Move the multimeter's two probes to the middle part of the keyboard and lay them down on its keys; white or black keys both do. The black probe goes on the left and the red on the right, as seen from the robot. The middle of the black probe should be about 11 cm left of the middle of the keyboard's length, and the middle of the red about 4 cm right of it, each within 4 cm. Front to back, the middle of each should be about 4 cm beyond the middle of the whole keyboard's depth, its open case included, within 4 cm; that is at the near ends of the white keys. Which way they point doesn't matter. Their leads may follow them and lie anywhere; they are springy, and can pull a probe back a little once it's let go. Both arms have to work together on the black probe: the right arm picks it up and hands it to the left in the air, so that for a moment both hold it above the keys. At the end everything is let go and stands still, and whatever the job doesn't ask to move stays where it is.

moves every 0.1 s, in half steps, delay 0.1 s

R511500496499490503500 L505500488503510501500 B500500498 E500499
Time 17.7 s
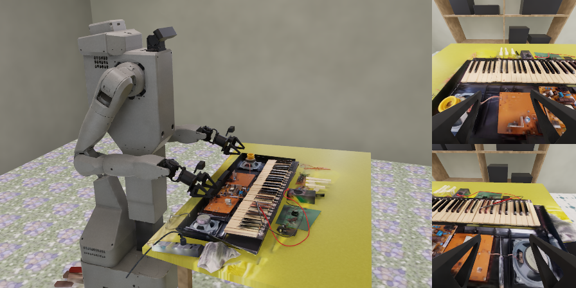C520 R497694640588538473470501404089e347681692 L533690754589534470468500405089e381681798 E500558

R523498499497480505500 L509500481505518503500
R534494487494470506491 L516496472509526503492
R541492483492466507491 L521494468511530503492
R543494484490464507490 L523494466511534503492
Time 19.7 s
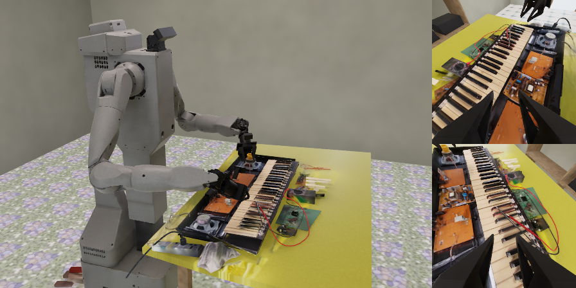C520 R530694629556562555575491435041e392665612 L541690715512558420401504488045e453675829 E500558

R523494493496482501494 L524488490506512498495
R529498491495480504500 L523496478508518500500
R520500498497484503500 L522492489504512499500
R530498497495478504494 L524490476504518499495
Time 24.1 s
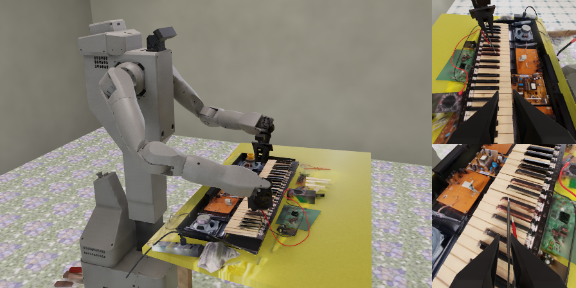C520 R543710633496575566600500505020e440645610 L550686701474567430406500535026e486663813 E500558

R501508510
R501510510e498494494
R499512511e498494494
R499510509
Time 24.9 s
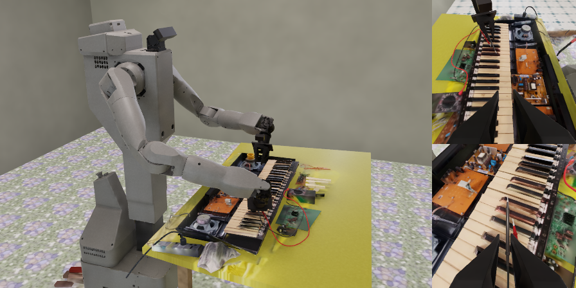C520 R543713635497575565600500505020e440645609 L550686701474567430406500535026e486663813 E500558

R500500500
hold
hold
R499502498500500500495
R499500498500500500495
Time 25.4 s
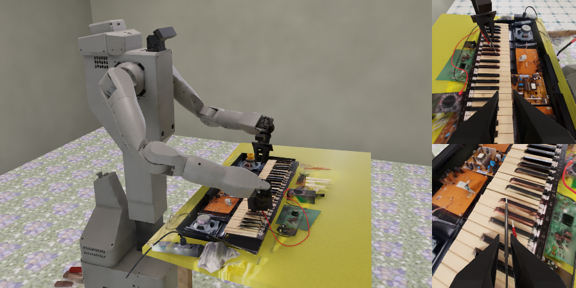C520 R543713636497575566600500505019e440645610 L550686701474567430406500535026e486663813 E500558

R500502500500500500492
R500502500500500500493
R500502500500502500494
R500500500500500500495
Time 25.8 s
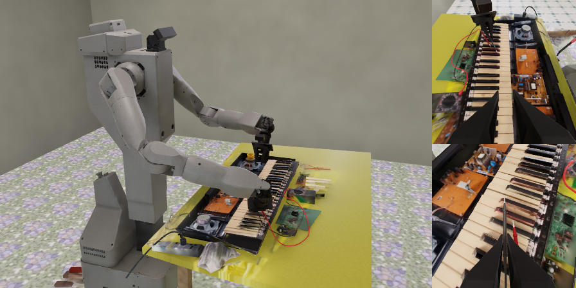C520 R543713636497575566600500505008e440645610 L550686701474567430406500535026e486663813 E500558

R500502500500500500495
R500500500500500500495
R499500498500500500495
R498500501500500500495
R498478501498500501506
R500454500
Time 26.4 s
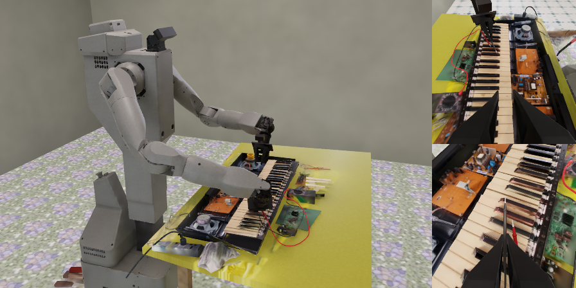C520 R543713636497575566600500504007e440645609 L550686701474567430406500535026e486663813 E500558

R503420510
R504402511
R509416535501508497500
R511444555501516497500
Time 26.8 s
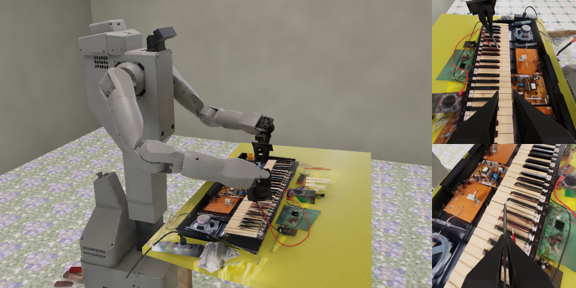C520 R543700639497576565600501503006e437642606 L550686701474567430406500535026e486663813 E500558

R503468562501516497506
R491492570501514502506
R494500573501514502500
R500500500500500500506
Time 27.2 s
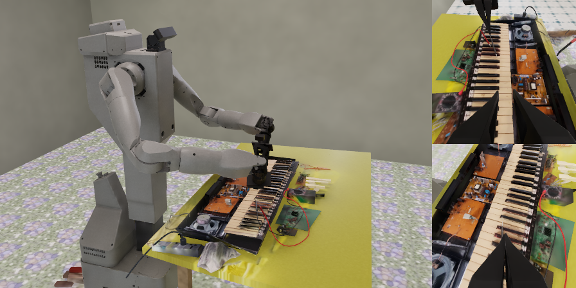C520 R545694651506576565600500491000e434642604 L550686701474567430406500535026e486663813 E500558

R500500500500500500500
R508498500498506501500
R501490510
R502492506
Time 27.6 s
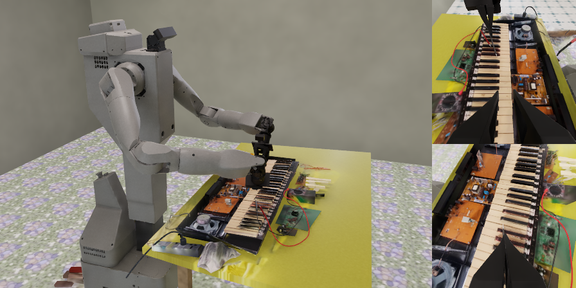C520 R544696652506577564599501489000e434643604 L550686701474567430406500535026e486663813 E500558

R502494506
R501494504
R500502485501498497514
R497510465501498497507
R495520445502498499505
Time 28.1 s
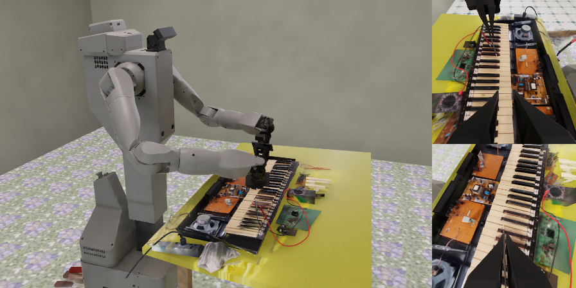C520 R544696652506576564600500491006e434643604 L550686701474567430406500535026e486663813 E500558

R497522438502496499500
R496514455
R499510463500500500507
R498510467500498500507
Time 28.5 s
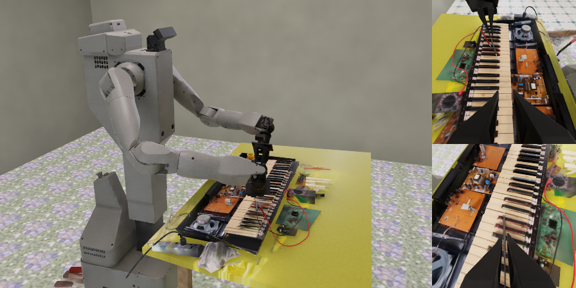C520 R543700642505576565600500493010e433643604 L550686701474567430406500535026e486663813 E500558

R499512465
R500508473502498499500
R500504479502498499505
R500502481500500500505
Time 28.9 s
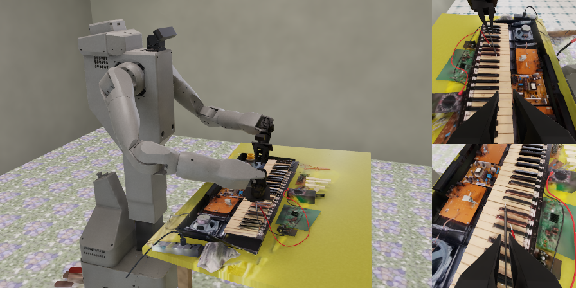C520 R542703636504576565600500494016e433643603 L550686701474567430406500535026e486663813 E500558

R502500487
R502500487
R502502485501498497500
R502504485
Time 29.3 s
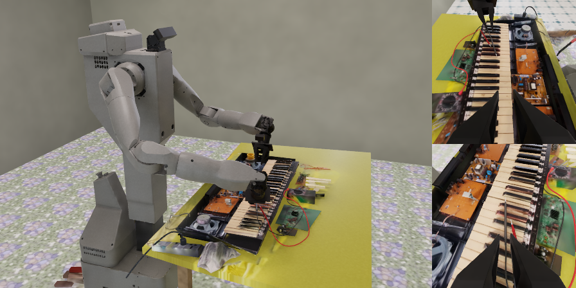C520 R542703633504576565600500494019e434642603 L550686701474567430406500535026e486663813 E500558

R502502487
R503498495
R503494501
R503494503
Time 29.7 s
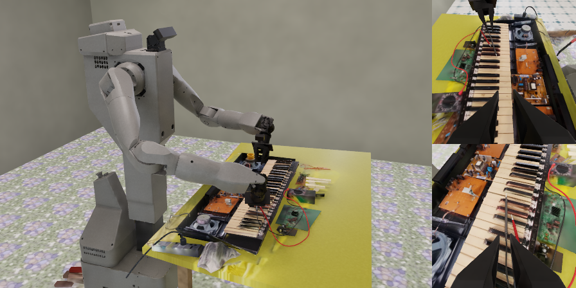C520 R542705631504576565600500495019e434642603 L550686701474567430406500535026e486663813 E500558

R503494503
R504494501
R504496501
R503496501
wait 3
R498506501
R499510503
R497512503499500503500
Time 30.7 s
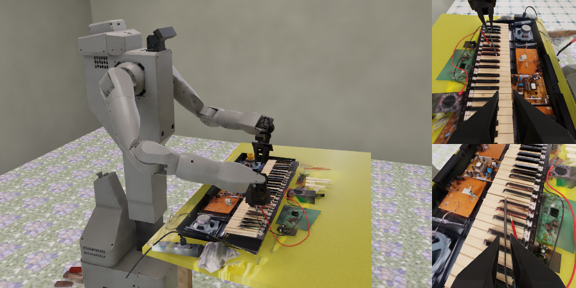C520 R542704632504575566600499495019e434642603 L550686701474567430406500535026e486663813 E500558

R497516505
R497518505
R497516505
R497516505
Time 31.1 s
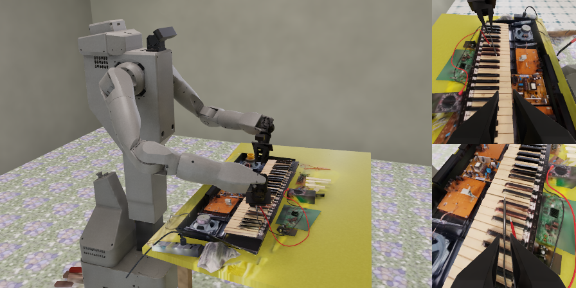C520 R543705632504575566600499495019e435643604 L550686701474567430406500535026e486663813 E500558

R496518508
R495520512
R495520512
R495520512
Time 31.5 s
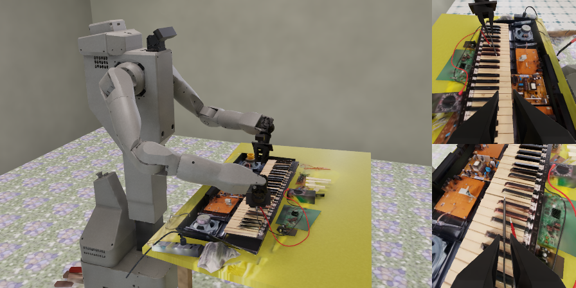C520 R543707634504575566600499495019e435644605 L550686701474567430406500535026e486663813 E500558

R497518511
R497518511
R497520511
R497520511
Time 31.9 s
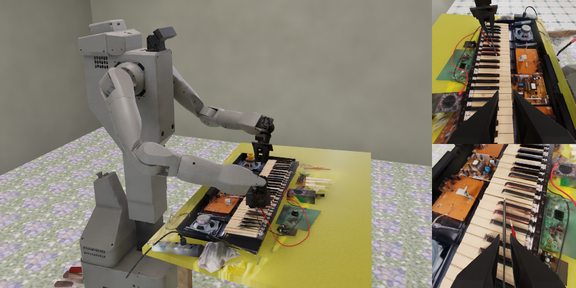C520 R543709636504575566600499495019e435645606 L550686701474567430406500535026e486663813 E500558

R495520510
R496520508
R495520506
R497520503
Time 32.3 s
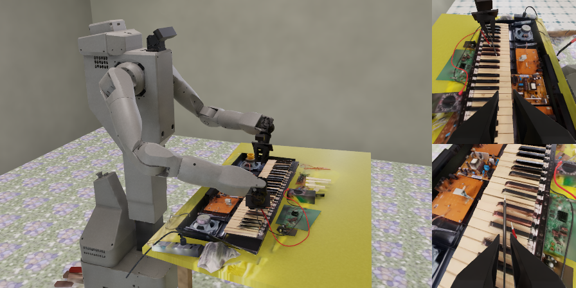C520 R543711637504575566600499495019e435645607 L550686701474567430406500535026e486663813 E500558

R495520504
R496520501
R496520501
R496520501
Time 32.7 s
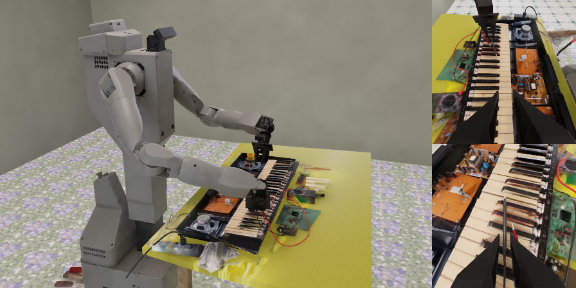C520 R543714638504575566600499495019e436646608 L550686701474567430406500535026e486663813 E500558

R497522503
R496518501
R496514499
R500500500500500500500
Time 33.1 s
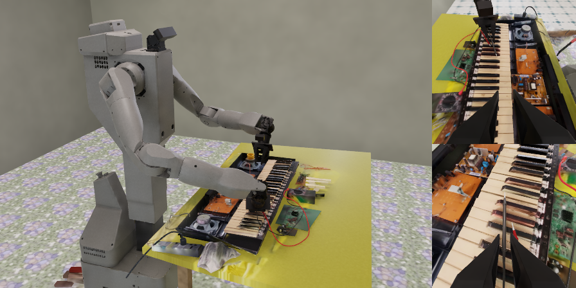C520 R543715638504575566600499495019e436647608 L550686701474567430406500535026e486663813 E500558

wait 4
R500502500500500500495
R500502500500500500495
R500502500500500500492
R500500500500500500493
R500502500500500500495
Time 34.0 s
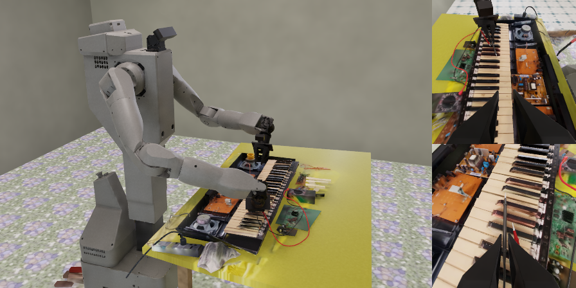C520 R543715638503575566600500495010e437647609 L550686701474567430406500535026e486663813 E500558

R500502500500500500495
R500500500500500500495
R500500500500500500495
R500500500500500500506
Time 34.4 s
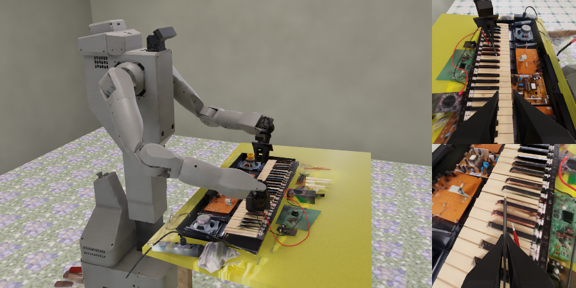C520 R543715638503575566600500496007e436647608 L550686701474567430406500535026e486663813 E500558

hold
R500472500
R500446500
R501412516500502500500
R500392525
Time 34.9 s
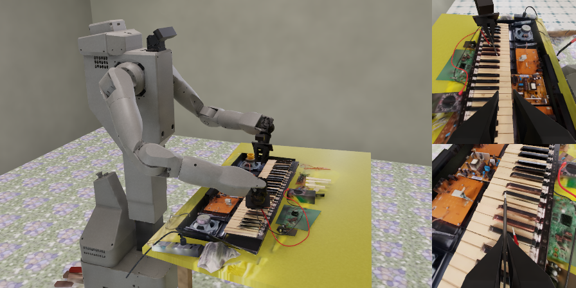C520 R542711640503575566600500495007e435646607 L550686701474567430406500535026e486663813 E500558

R503412543499508498500
R506448559499512498500
R499474570500512500500
R486496550501506504500
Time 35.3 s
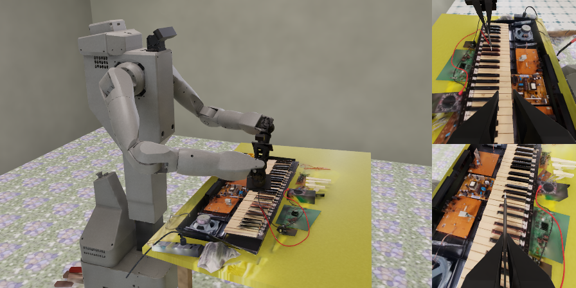C520 R546695648511576564599498486007e432643603 L550686701474567430406500535026e486663813 E500558

R490496554503506503500
R498490561501512502500
R497486576503512501500
R496486560e499522517
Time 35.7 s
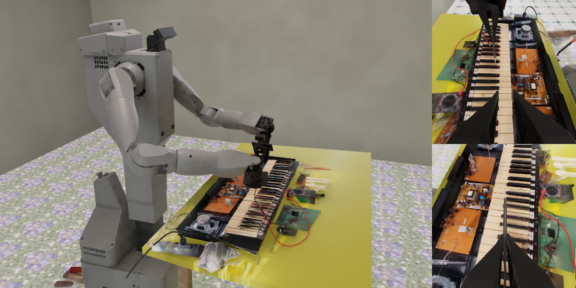C520 R544696659514577563598499479007e431646604 L550686701474567430406500535026e486663813 E500558

R495490558503504501500e500522519
R498492559501508502500
R495488564503508501500
R495490558503506501500
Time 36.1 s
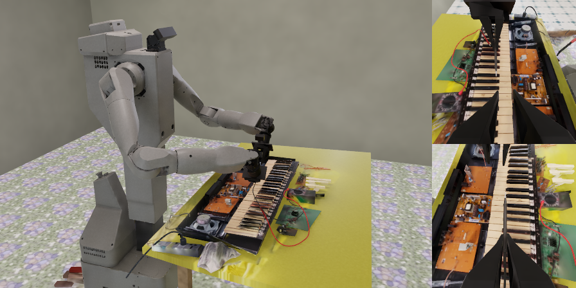C520 R545695670519576562596499472007e431649607 L550686701474567430406500535026e486663813 E500558

R496494539
R496492528501502502500
R499490523
R497492524502502499500
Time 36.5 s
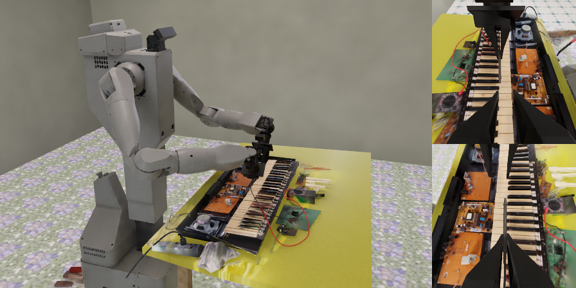C520 R545695677520576561595500469007e431652610 L550686701474567430406500535026e486663813 E500558

R495492525
R495494523503502501500
R495494518
R498490520501502502500
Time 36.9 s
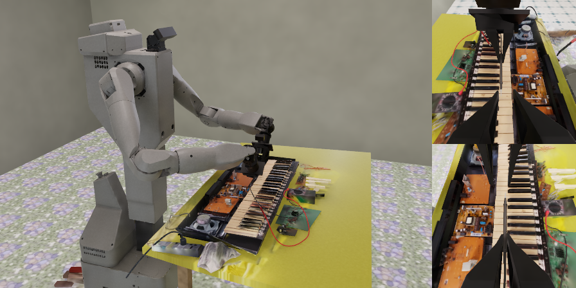C520 R545695681522576561594499467007e431653611 L550686701474567430406500535026e486663813 E500558

R498490520
R496492514
R496494508
R497494503
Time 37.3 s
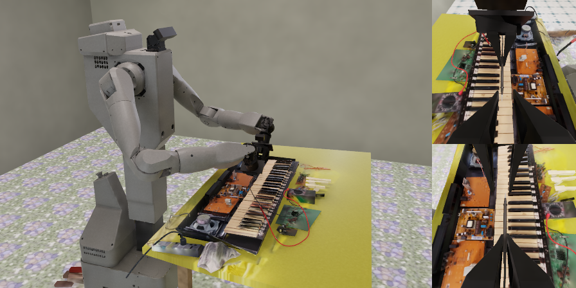C520 R545694683522576561594499466007e431654612 L550686701474567430406500535026e486663813 E500558

R497494503
R497494503
R498496501
hold
hold
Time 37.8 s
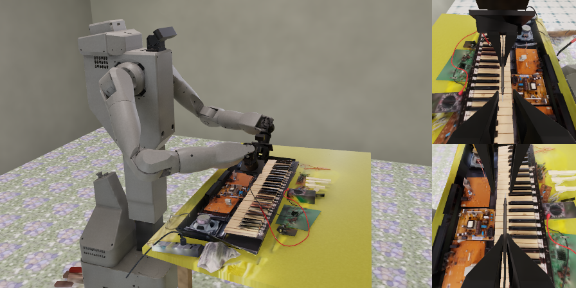C520 R545694684522576561594500466007e431654612 L550686701474567430406500535026e486663813 E500558

hold
hold
L496510489
L494520475
L492524469
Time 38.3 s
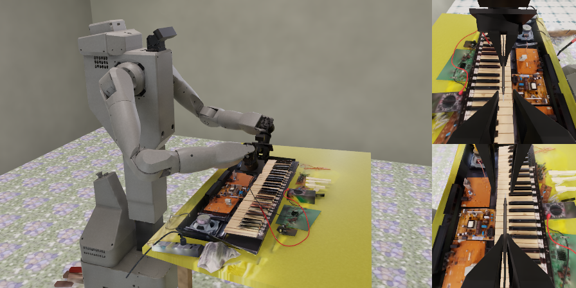C520 R545694684522576561594500466007e431654612 L550687701475567430406500534026e486663813 E500558

L490520468
L494514475
L498510488
L497508490499500498495
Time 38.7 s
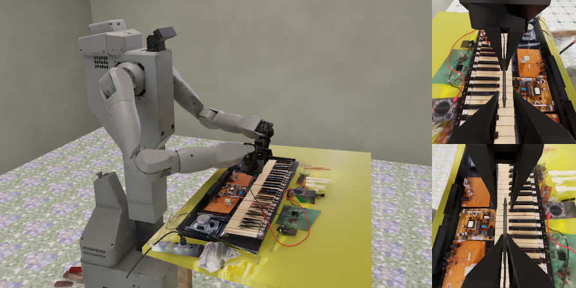C520 R545694684522576561594500466007e431654612 L548691696474567430406499534026e486665809 E500558

L499510490499500498495
L496510487
L495510483
L495510483
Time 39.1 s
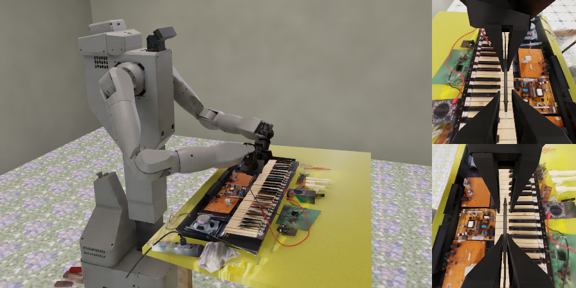C520 R545694684522576561594500466007e431654612 L549693694475567430406500534021e485666808 E500558

L496508489
L498504494498500501495
L499502498498500501495
L499500498500500500492
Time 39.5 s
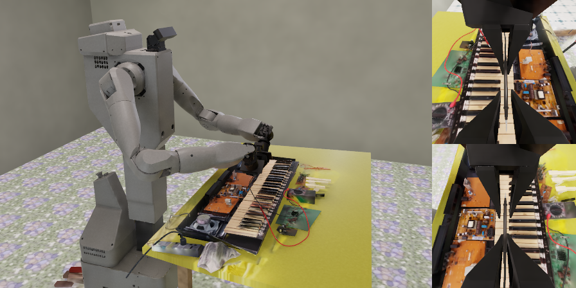C520 R545694684522576561594500466007e431654612 L548694692475567430406500534017e485666807 E500558

L499500498500500500493
L499500498500500500494
L499500498500500500495
L499500498500500500495
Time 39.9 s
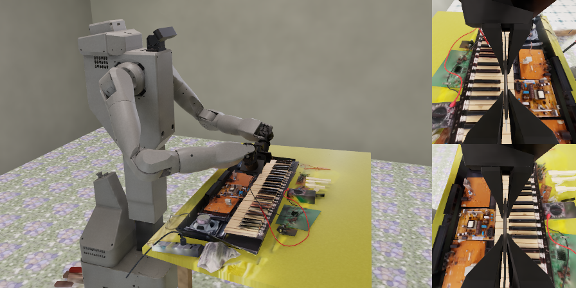C520 R545694684522576561594500466007e431654612 L548694693475567430406500534007e485666807 E500558

L499500498500500500495
L499500498500500500506
hold
hold
hold
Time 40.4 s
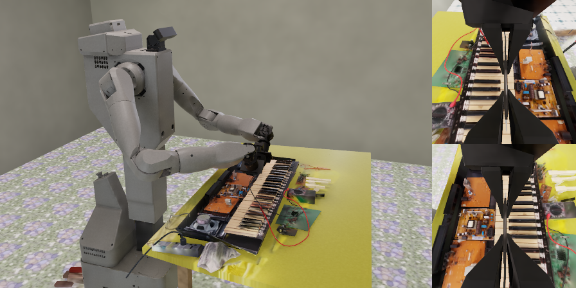C520 R545694684522576561594500466007e431654612 L548694692475567430406500534007e485666806 E500558

hold
hold
R499500503500500500514
R499500503500500500510
R500500500500500500505
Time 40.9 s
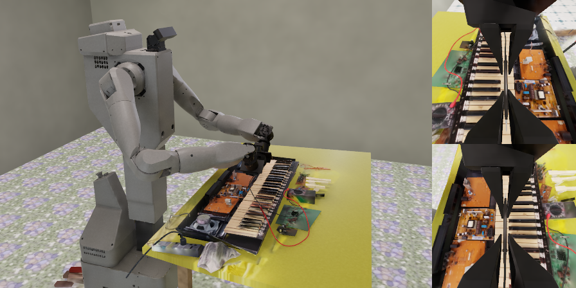C520 R545694684522576561594500466014e431654612 L548694692475567430406500534007e485666806 E500558

hold
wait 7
R496478487 L507506523
R490456474 L516514545
R492450454500496500500 L523524566
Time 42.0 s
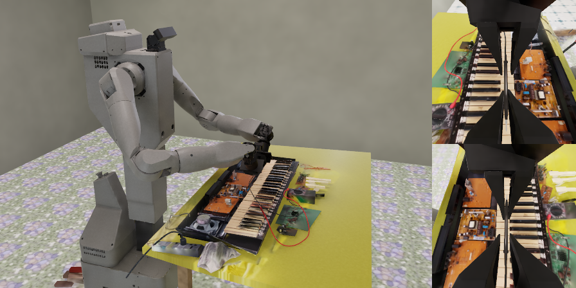C520 R544692684521576562594501467017e431653611 L548694693474566430406501535007e485666807 E500558

R500456433497494499500 L529528579
R504460427497494497500 L527528580
R504476453 L515518548
R508492451497492499505 L514518546
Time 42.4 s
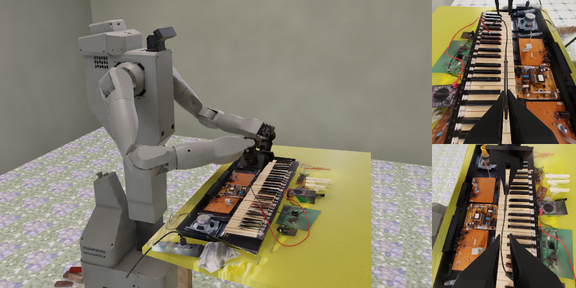C520 R543683673519576562596500471017e430647605 L553699707475567430406501534007e484665814 E500558

R511502440498484501505 L517518555
R515504426496482501500 L521522567
R515498449495490497500 L519518553
R515498447495490497500 L514524544
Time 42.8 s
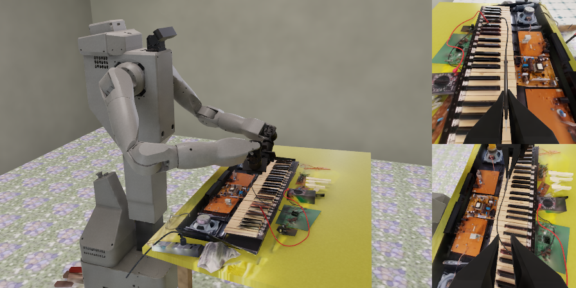C520 R544684663512577563598501481021e432643603 L557703716475567430406501534007e483664818 E500558

R510500438497484499500 L510530539
R517504421496484499500 L510534539
R519502421496482499500 L508538531
R518500425496482499500 L504536520
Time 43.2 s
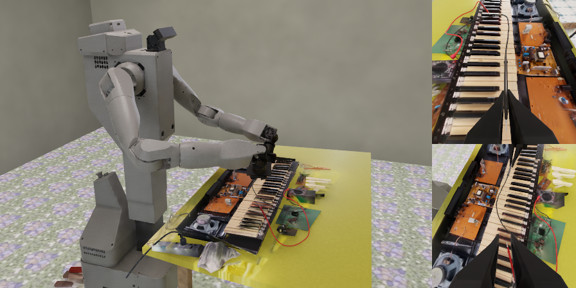C520 R545684649505578562600500492021e435640602 L559708723475567430406501534007e482664820 E500558

R520500429495482497505 L503534510
R519508433497480499506 L502528506
R519514433496478499500 L500524500
R517514442496482499500 L497518497
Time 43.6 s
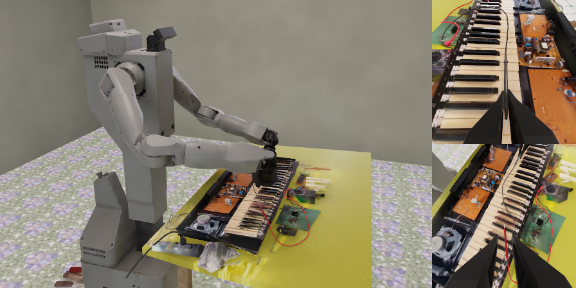C520 R547686634496580560600500507026e441636603 L560714726475567430406500534007e482664820 E500558

R513526462497488499500e533480511 L496510495
R511542474499492498500e529484512 L497504497
R508526485
R508526498
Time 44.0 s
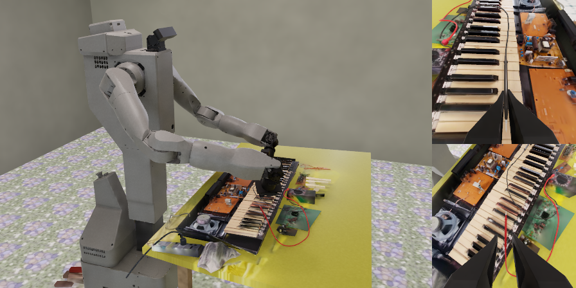C520 R548693626490581558599501515027e447633606 L560715726475567430406500534007e481665819 E500558

R504532507
R503538510
R499528509e508496504
R498526507e506492500
